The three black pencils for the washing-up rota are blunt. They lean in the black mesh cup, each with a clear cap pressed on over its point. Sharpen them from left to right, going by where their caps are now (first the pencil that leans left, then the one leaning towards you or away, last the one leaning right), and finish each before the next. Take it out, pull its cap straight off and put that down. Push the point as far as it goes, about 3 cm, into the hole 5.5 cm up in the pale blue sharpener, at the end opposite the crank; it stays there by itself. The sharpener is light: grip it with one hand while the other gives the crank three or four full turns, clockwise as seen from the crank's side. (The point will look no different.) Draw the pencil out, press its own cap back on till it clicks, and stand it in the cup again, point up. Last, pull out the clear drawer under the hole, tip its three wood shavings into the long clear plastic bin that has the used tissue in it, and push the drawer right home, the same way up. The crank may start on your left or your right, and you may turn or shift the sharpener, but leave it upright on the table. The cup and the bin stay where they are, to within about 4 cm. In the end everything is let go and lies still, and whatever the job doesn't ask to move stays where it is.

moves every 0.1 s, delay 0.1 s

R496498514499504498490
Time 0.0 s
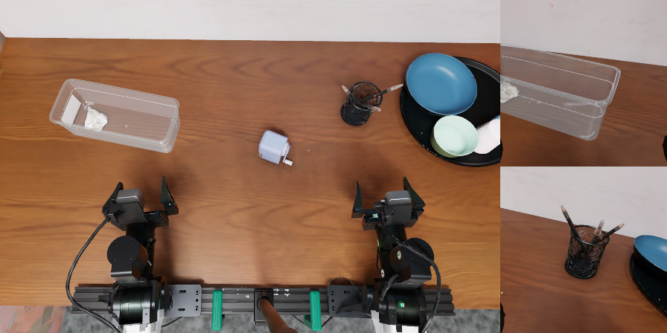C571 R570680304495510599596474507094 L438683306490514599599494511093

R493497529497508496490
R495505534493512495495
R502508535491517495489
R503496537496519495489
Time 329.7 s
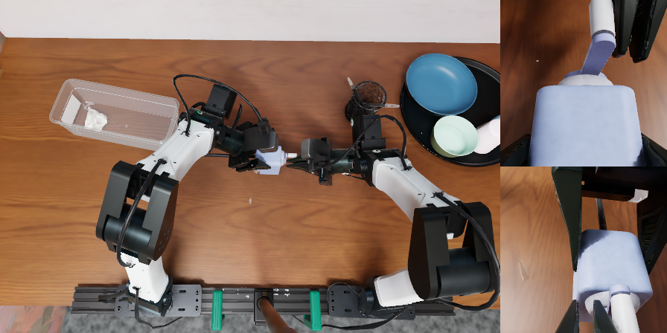C571 R520692320408539508502483599007 L511702325575566494492500400057

R502489525504502501500
R502495523
R502500522
R502502518500501500500
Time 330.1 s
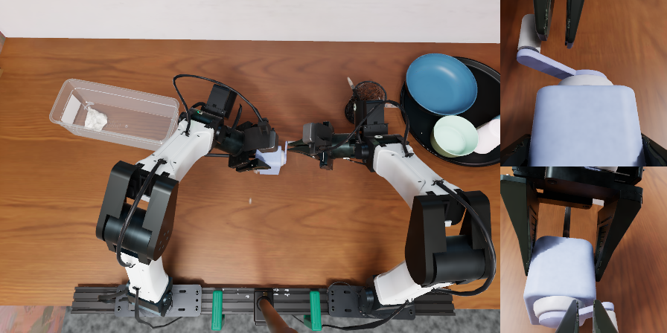C571 R521690329408539511503479598007 L511702325575566494492500400057

R501506511499501500500
R500508507
R500510507498500500500
R500509507498501500500
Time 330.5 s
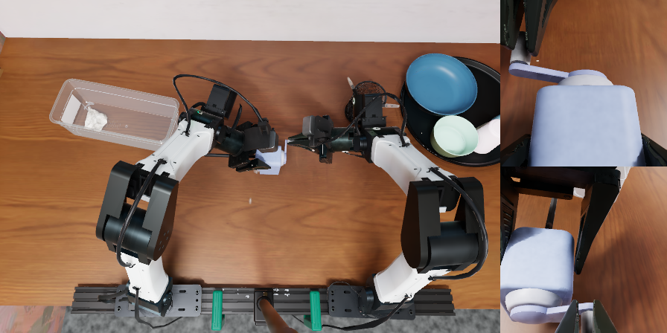C571 R521693332409539511504482598007 L511702325575566494492500400057

R501507506
R501506505499501500500
R501507506498501500500
R501507506
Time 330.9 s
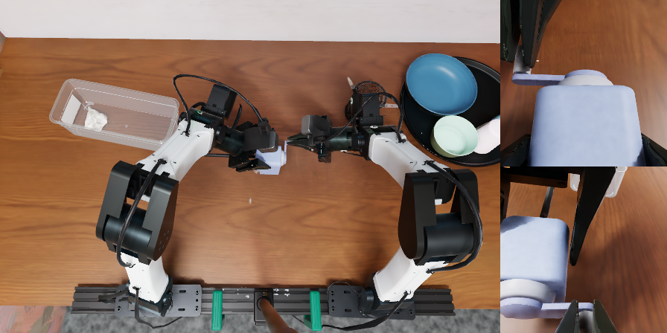C571 R521695334409539510504484599007 L511702325575566494492500400057

R501504505
R500501503
R500499503
R500499502
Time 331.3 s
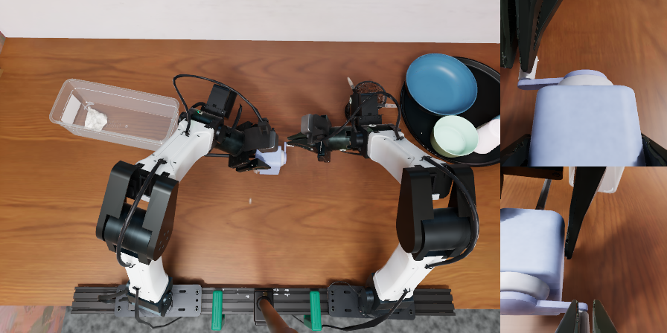C571 R521697334409539510504485599007 L511702325575566494492500400057

R500499502
R500499502
R500499502
R500499502
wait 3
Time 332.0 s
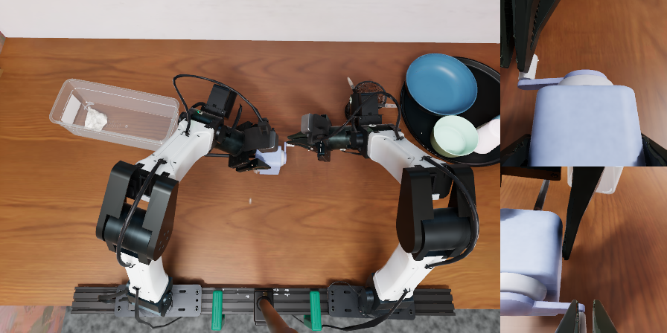C571 R521697335409539511504484599007 L511702325575566494492500400057

hold
R500511503496500500500
R501523505493500500500
R501531502491500500500
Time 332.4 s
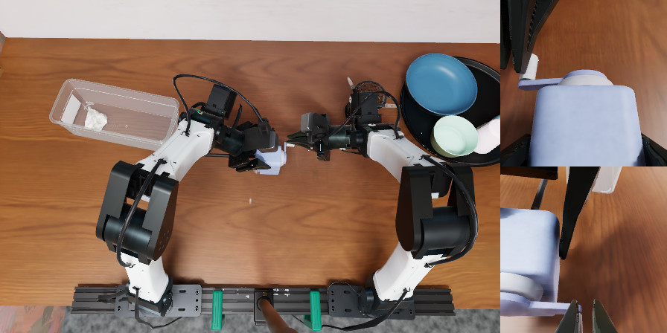C571 R521699336409539510505486599007 L511702325575566494492500400057

R500532496490500500500
R497529483489498499500
R494529472488497499500
R494521474491497500500
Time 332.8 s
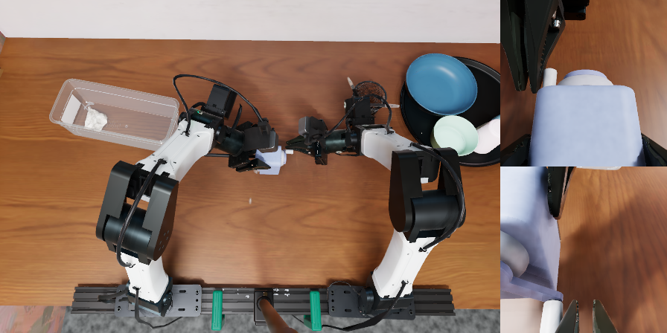C571 R522708335409541506505497600007 L511702325575566494492500400057

R496516478493498500500
R510505487496499501500
R525497492498499502500
R528474489504498500516
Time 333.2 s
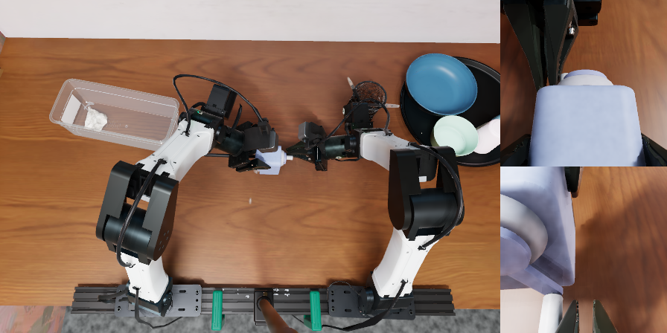C571 R525711330409542502506508600007 L511702325575566494492500400057

R524450492515497497516
R514436485518495496525
R511430484519495495518
R508451491516497496508
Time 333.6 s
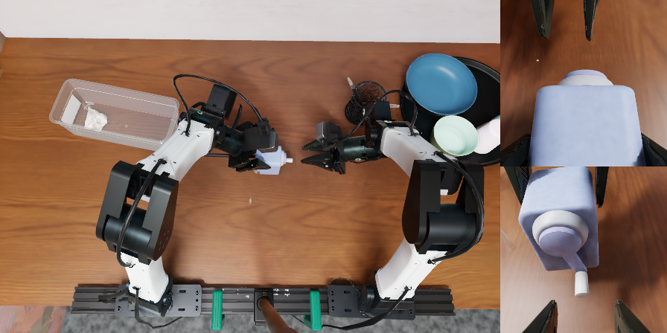C571 R531695326410543504505501600040 L511702325575566494492500400057

R506473498513498497500
R500502494503497498500
R496519488496497498500
R496518488496497499500
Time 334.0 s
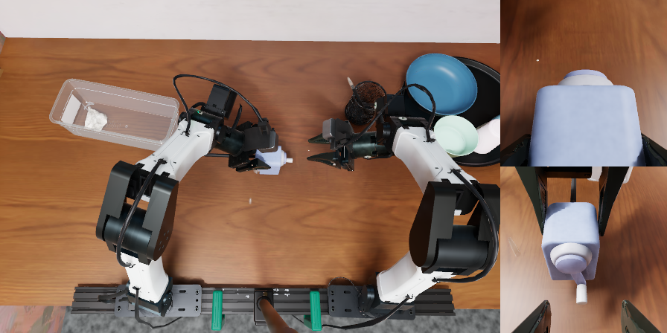C571 R533690326411544506504493600040 L511702325575566494492500400057

R497516487495497499500
R497511488497498499500
R497509489497498499500
R497509488497498499500
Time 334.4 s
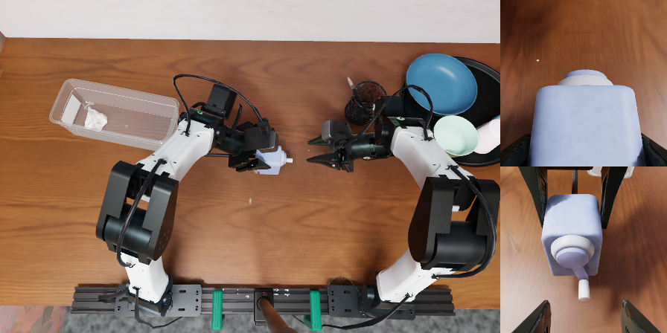C571 R533692325411545505504495600040 L511702325575566494492500400057

R497508489497498499500
R497508489497498500500
R497508489497498500500
R497508489497498500500
R497508489497498500500
R497508489497498500500
R497507490
R497504493
R497502495
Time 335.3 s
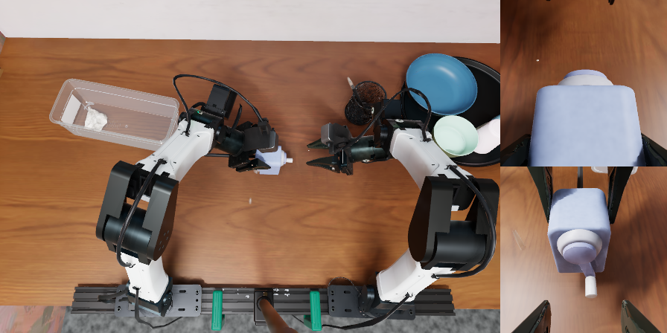C571 R533694324411545504503497600040 L511702325575566494492500400057

R497501496
R498501497
R498501497
R498501497
R498501497
R498500497
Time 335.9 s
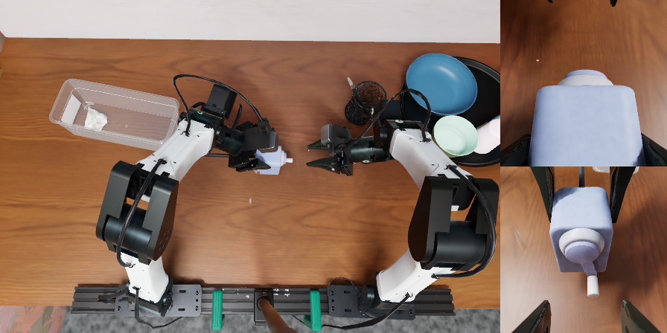C571 R533694323411545504503497600040 L511702325575566494492500400057

R498501497
R498501498
R498501498
R498501498
R498500498
R501501497500497496523 L511496494501496499490
R505502498501496491523 L523493488503492498490
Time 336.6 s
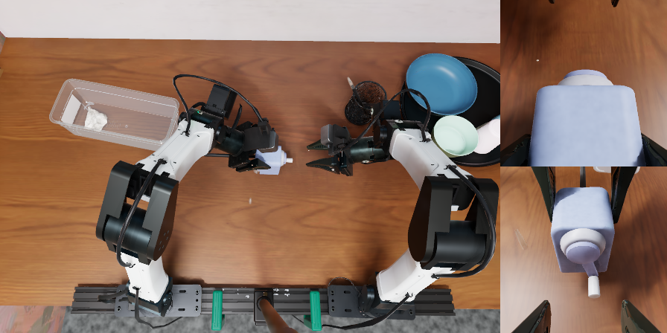C571 R533694322411545502502499600052 L512702326576565496493503400057

R508504499504494488534 L527501480500491499490
R510504503507493487524 L524506480497490500490
R508503504507495490511 L511508489495491501490
R505500507506497493500 L500516494494492503490
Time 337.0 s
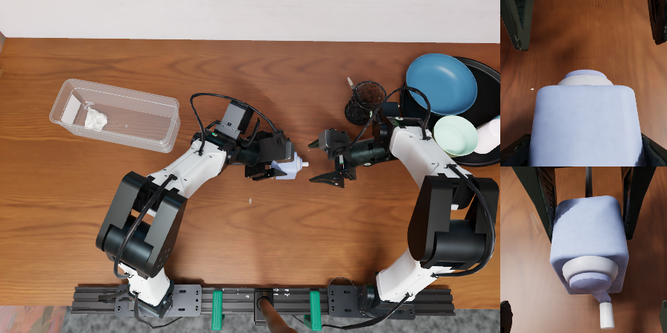C571 R535697319416554497496500600085 L522705320578563501498504400057

R503497508505498496500 L496517500496494503490
R501494509504499498500 L496519500497496503490
R500493509504499498500 L496522498496498504490
R500493509504499499500 L496524497496498504490
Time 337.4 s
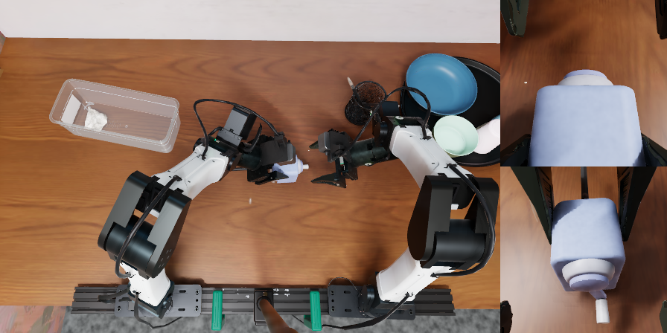C571 R535698319418557497495499600085 L522708321577564502502502400057

R500493508504499499500 L496520497497499503490
R500496506503500499500 L496517497498499503490
R500498504 L497516498498499502490
R500500502501500499500 L497517498
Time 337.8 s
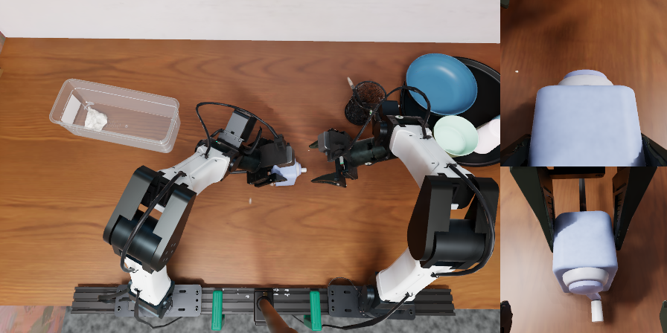C571 R535698320418557497495499600085 L521711320577564502502500400057

R500501500 L497518497
R500502500 L496518496498499503490
L495518496497499503490
L495518495497499504490
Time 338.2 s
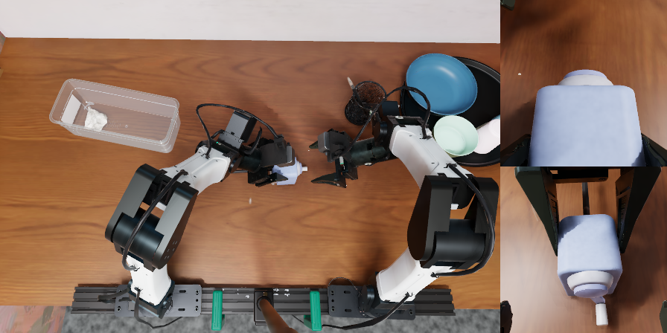C571 R535698319418557496495499600085 L522712321578563502502501400057

L494518495498499504490
L494518495499500504490
L494518495498500504490
L494518495498500505490
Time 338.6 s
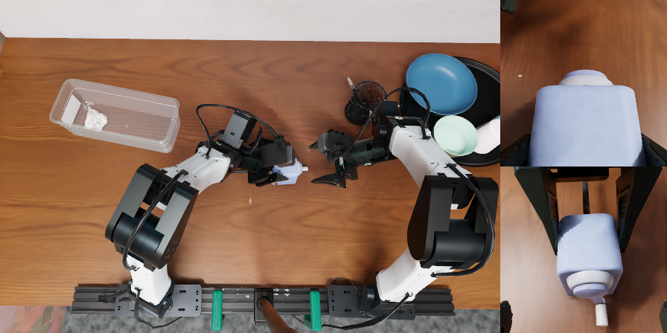C571 R535698319418557497495498600085 L522712321578563502502502400057

L494518495498500505490
L494518495498500505490
L494518495498500505490
L494518495498500505490
L494517496498500505490
L494517496498500505490
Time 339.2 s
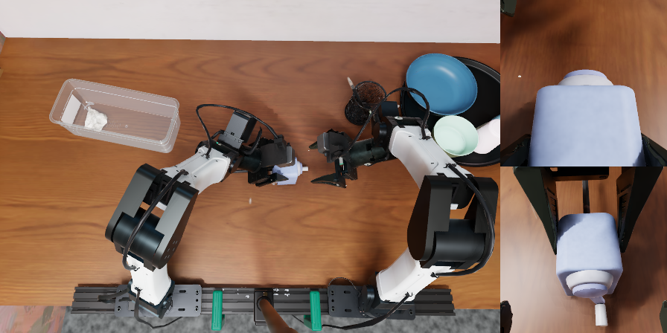C571 R535699319418557497495498600085 L522711321578562502501502400057

L498503500500499503490
L501489505501498502490
L504476509502498501490
L505476510503498501526
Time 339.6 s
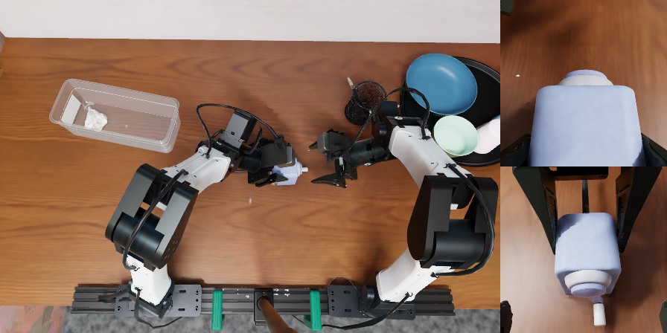C571 R535699319418557497495498600085 L522712320576564500501499400057

L506477511505498499526
L506477511506498497521
L504479509505498498500
L504479509505499498500
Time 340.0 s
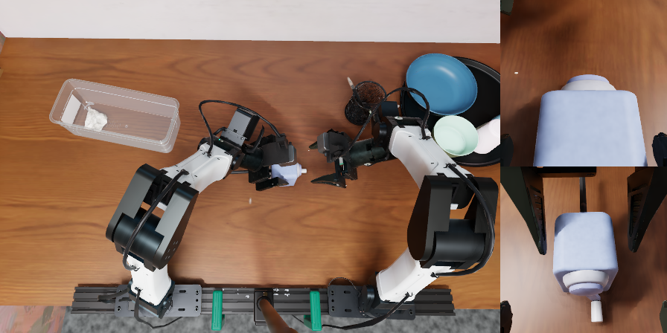C571 R535699319418557497495498600085 L522711321575566501501500400081

L504479509505499497500
L504479509505499497500
L504480508505499497500
R487506501499499503500 L491486506505499496500
R475513503498498505500 L477492504504499495500
R475513500496499505500 L477493502504500495500
R476517497493500505500 L474493502503500495491
R476520496493501504500 L475491501504501495491
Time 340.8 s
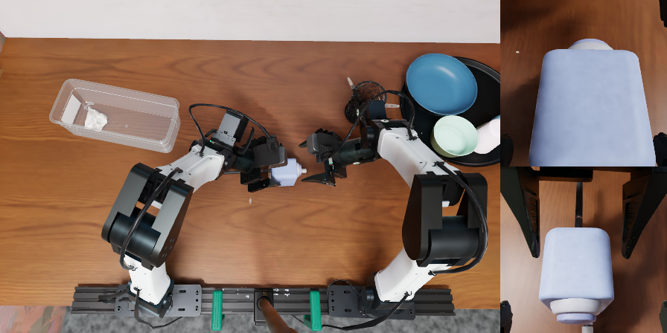C571 R528702321417556497492494599085 L516714320576565501502499400077

R475522496493501502500 L478490501504501495469
R478522494492501501500 L483489501504501496473
R484519495492502500500 L490487501504502496487
R492515496492502500500 L493484501504501496500
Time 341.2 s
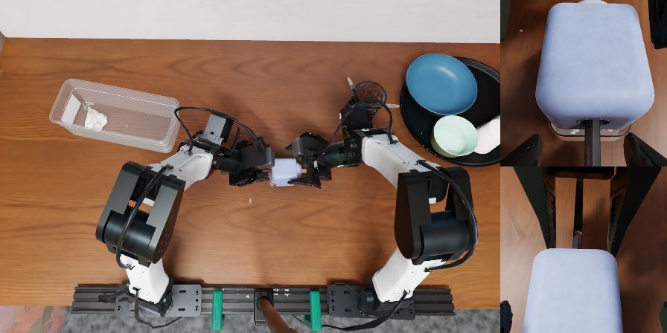C571 R520706321416554496491493599085 L510715320577564501502499400047

R498511497493502499500 L495481503504500496500
R501509498495502499500 L497485502503500497500
R501508499496501499500 L498489501502500498500
R501508498 L499493501
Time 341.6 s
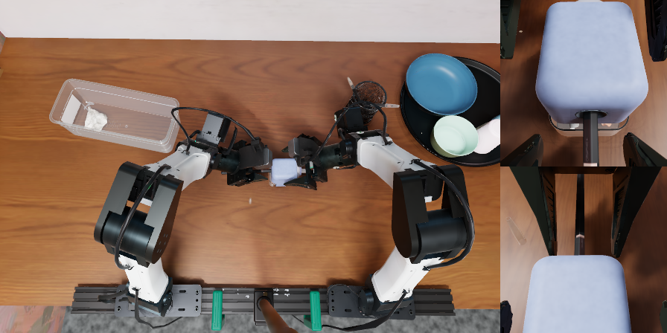C571 R519707320416554495493497600085 L509715320578563501501500400047

R501508499498500500500 L499496501501500499500
R501508499 L499499500
R501508499499499500500 L500502500500500500500
R501507499 L500503499
R501507499 L499502500
R501507499
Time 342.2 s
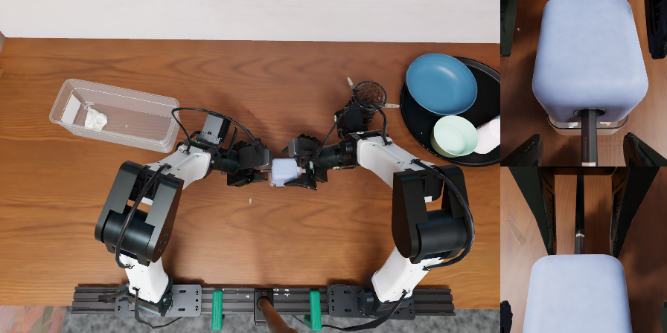C571 R519707320416554495493497600085 L509716320578563500500500400047

R501507499
R501507499
R501506499
R500503500
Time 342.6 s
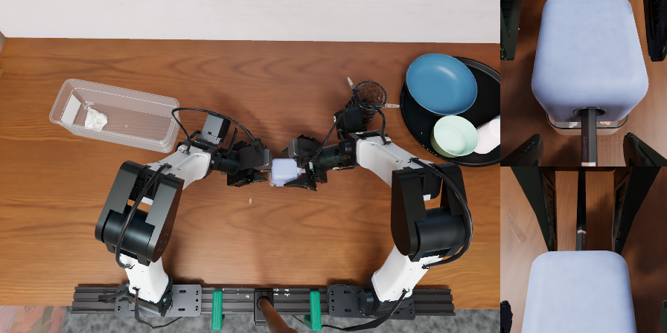C571 R520709320416555494492498600085 L509716320578563500500500400047

hold
hold
R500501500
R501502500 L501500500
R500502500500500500460 L501500500500500500460
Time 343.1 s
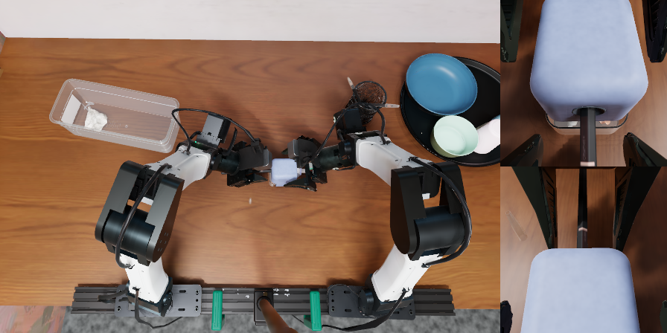C571 R520709320416555494492498600085 L509716320578563501500501400047

R500501500500500500460 L500500500500500500460
R500501500500500500460 L500500500499499500477
R501501500500500500460 L500500500499499500494
R501501500500500500460 L500500500499499500495
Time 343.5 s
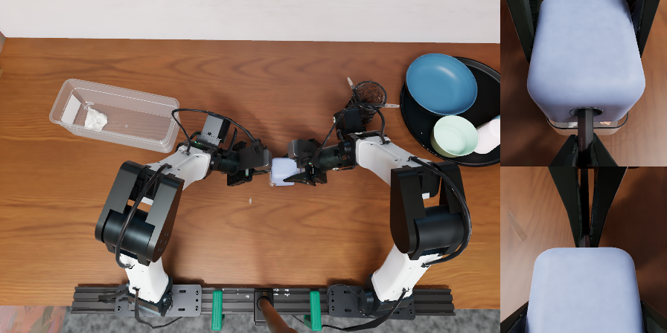C571 R519709320416554494492498600057 L509716320578563501500501400006

R501501500500500500460 L500500500499500500495
L500500500499500500495
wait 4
L491499500
L482499500
L485499502
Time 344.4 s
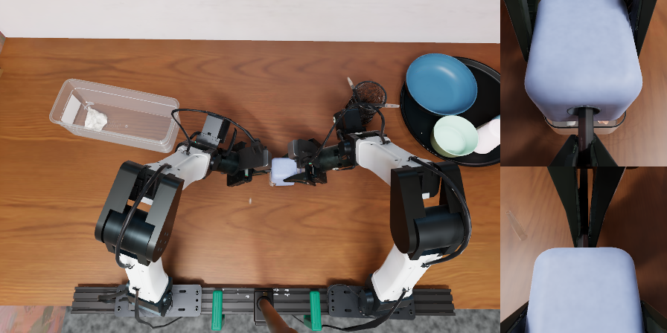C571 R519709320416554494491498600057 L508716319578563499501498400006

L484499503503500500495
L484498502504501501495
L482498501503500500495
L487497501503501500495
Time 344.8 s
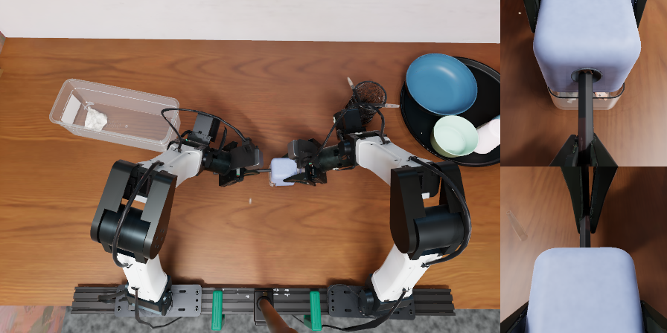C571 R519709320416554494491498600057 L503716320578563500501498400006

L489497500503501500495
L490496500503501500495
L489495501504501500495
L489495501503501499495
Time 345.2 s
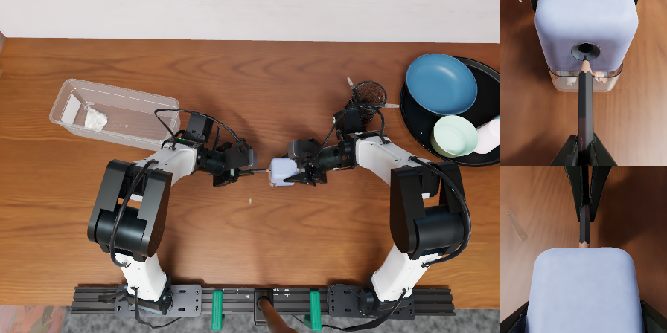C571 R519709320416554494491498600057 L500717319577564499501497400006

L489494501504501499495
L491493502504501499495
L494493501504501498495
L497493501503501498495
